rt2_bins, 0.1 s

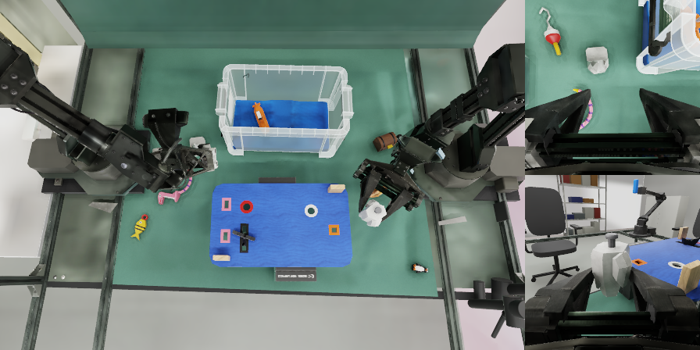R -162 -202 160, -83 53 14, 54 84 3, 41. L -15 209 136, 58 -9 -81, 4 -99 14, 59. Camera -302 24 873, 30 2 -95, 2 -100 -1

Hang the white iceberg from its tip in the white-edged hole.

0 123 126 122 127 127 133 255 131 130 119 131 124 132 50
